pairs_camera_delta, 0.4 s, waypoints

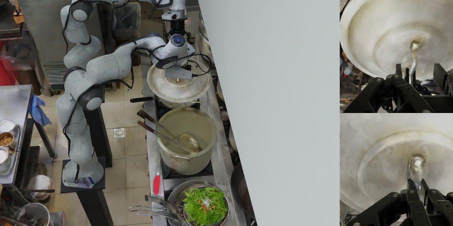R 48 -211 1965, 4 33 94, -99 -9 7, 11. L 42 -337 1977, 1 92 40, 100 -2 1, 50. Camera 1968, 0 -61 -79

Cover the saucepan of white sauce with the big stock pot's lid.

R: position x=+4 y=-11 z=+11 rotation rx=+0.2 ry=-2.3 rz=-1.9 grip=-11 | L: position x=+13 y=+4 z=-8 rotation rx=-1.4 ry=+3.0 rz=+3.7 grip=+1
